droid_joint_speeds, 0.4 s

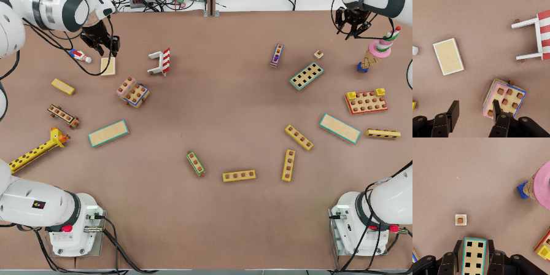R joints 8 28 -9 -93 2 121 44, 679 -527 182, -1 -4 -100, -71 -71 3, 37. L joints -12 12 0 -114 1 125 -2, 580 417 201, -1 0 -100, -18 -98 0, 50. Camera -89 23 1038, 35 1 -94, 0 -100 -1

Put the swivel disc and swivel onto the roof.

[0.01, 0.21, 0.03, 0.06, 0.02, 0.17, 0.04, 0.59, 0.00, 0.00, 0.00, 0.00, 0.00, 0.00, 0.00, 0.45]
